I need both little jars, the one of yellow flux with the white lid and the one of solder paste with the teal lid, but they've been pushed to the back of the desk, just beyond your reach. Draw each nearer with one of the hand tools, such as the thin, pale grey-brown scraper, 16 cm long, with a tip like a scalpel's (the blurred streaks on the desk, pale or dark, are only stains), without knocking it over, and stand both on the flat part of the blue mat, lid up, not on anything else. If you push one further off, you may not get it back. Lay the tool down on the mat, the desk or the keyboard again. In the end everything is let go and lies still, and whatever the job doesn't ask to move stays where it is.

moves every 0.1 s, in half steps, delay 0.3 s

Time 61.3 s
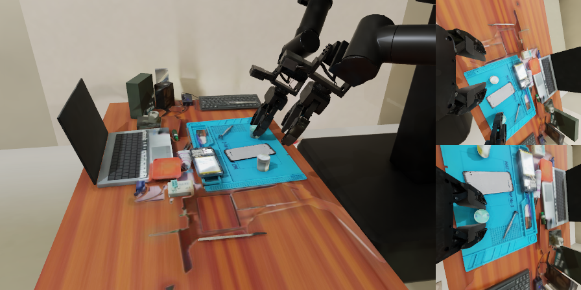C529 R530636521450587497495500600040e594516571 L542609457451587509517499599062e627523395

hold
hold
hold
hold
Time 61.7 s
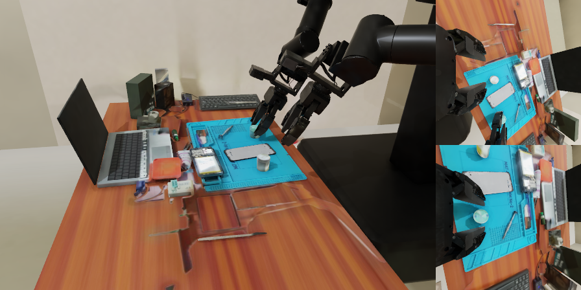C529 R530635521450587497495500600061e594516570 L542609457451587509517499599062e627523395

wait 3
R507482501
R514464502
R528436502
R537414499
R538404494
R539406490
R529428492
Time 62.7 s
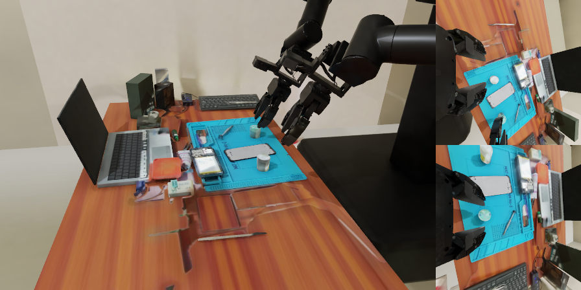C529 R534626523450587499496499600061e595511578 L542609457451587509517499599062e627523395

R521448492e518478525
R510474498e515490511
R503492500
hold
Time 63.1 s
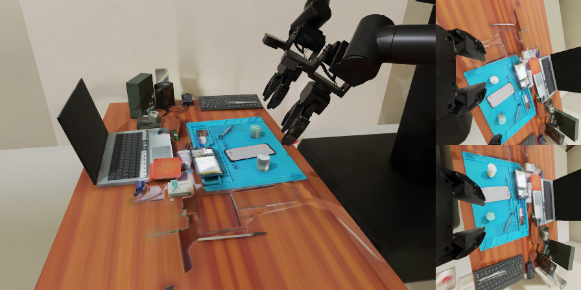C529 R540610522450587498495500600061e597503587 L542609457451587509517499599062e627523395

hold
hold
hold
hold
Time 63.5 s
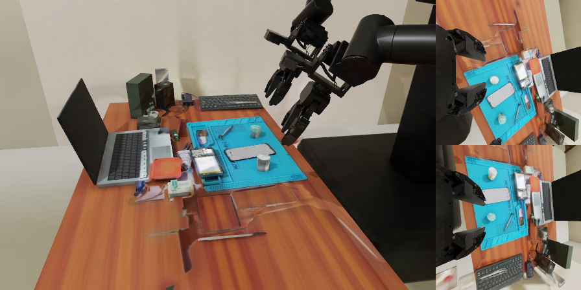C529 R541608521450587497495500600061e599502588 L542609457451587509517499599062e627523395

hold
hold
hold
hold
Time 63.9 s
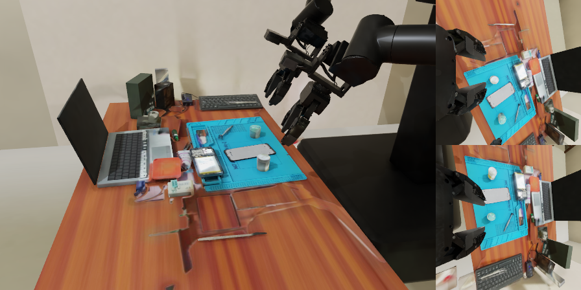C529 R541608522450587497495500600061e599502588 L542609457451587509517499599062e627523395

hold
hold
hold
hold
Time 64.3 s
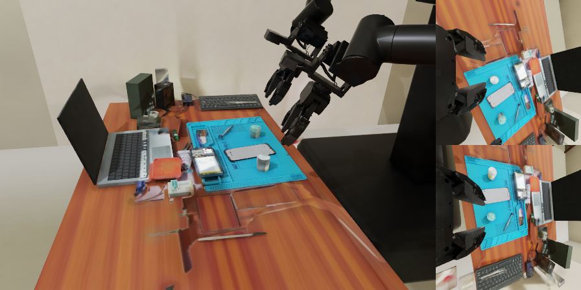C529 R541608522450587497495500600061e599502588 L542609457451587509517499599062e627523395

done
